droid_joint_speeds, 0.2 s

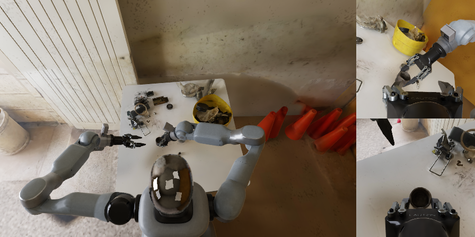R joints 27 59 -72 101 88 -41 3, 459 109 72, 19 54 -82, 93 -37 -3, 50. L joints 122 7 -76 -103 -87 23 52, 408 192 189, 18 -88 -44, -76 -40 50, 85. Camera -161 -33 1328, 53 1 -84, -1 -100 -2

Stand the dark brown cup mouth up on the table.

[0.17, 0.29, -0.31, -0.17, 0.35, 0.05, 0.23, 0.58, -0.21, -0.10, -0.10, -0.13, 0.66, 0.05, -0.03, 0.15]
